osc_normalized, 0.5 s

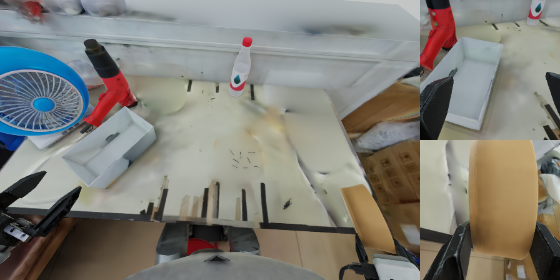R 44 -365 106, 84 -39 -39, -5 -76 65, 47. L 165 286 183, 90 -36 -25, -37 -93 2, 82. Camera 101 12 473, 47 -5 -88, -3 -100 4

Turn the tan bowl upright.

[-0.028, 0.014, -0.165, -0.523, -0.042, 0.122, -0.07, 0.000, 0.000, 0.000, 0.000, 0.000, 0.000, -1.00]
